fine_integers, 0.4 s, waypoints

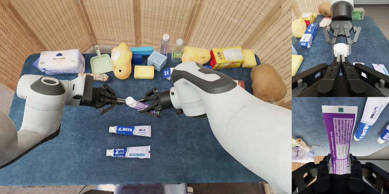R 475 41 142, -9 83 -55, -99 -11 0, 34. L 467 127 200, 11 -86 -51, -99 -13 -1, 1. Camera 235 9 837, 38 2 -93, 9 -100 1
47545,4115,14173,-17228,15447,9294,3377,46689,12670,20011,17011,-15079,9844,143

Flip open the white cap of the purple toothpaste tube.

47010,4559,14142,-17279,15357,9412,8,46581,8886,23179,17294,-15213,9455,0
